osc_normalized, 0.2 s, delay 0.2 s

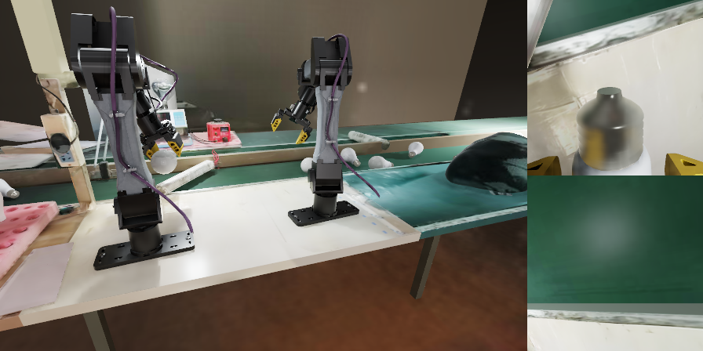R 342 -268 153, 22 41 -89, -34 -82 -46, 93. L 245 160 143, 1 -38 -92, -26 -89 37, 47. Camera -526 150 366, 87 -33 -37, -35 -94 0

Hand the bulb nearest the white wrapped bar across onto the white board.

[0.025, -0.109, -0.045, -0.108, 0.050, -0.056, -1.00, -0.060, 0.081, -0.055, 0.132, 0.001, -0.051, 0.08]
